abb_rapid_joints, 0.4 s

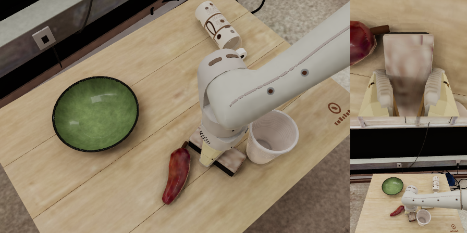R joints -17 52 70 101 -54 69 -120, 443 -30 23, 0 0 -100, 19 -98 0, 62. Camera 308 216 704, 35 -30 -89, -65 -76 1
MoveAbsJ [-17.4,51.7,69.7,100.9,-54.0,69.0,-119.7], vmax, fine, tool0;
g_MoveTo 61.8;

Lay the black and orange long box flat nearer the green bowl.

MoveAbsJ [-18.0,47.5,72.2,99.8,-49.3,71.8,-121.2], vmax, fine, tool0;
g_MoveTo 21.2;
